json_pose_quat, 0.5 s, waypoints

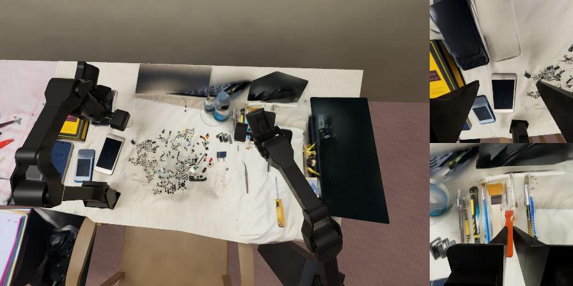R 426 -19 57, 46 9 -88, 22 -97 1, 5. L 247 480 111, -3 -1 -100, 9 -100 1, 85. Camera 160 52 912, 19 7 -98, 37 -93 0
{"right": {"position": [0.426, -0.019, 0.057], "rotation": [0.021, -0.964, -0.111, -0.240], "gripper": 0.005}, "left": {"position": [0.247, 0.480, 0.111], "rotation": [0.004, 0.999, 0.046, -0.016], "gripper": 0.085}}

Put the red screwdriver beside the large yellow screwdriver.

{"right": {"position": [0.285, -0.045, 0.055], "rotation": [0.024, -0.959, -0.148, -0.239], "gripper": 0.000}, "left": {"gripper": 0.086}}
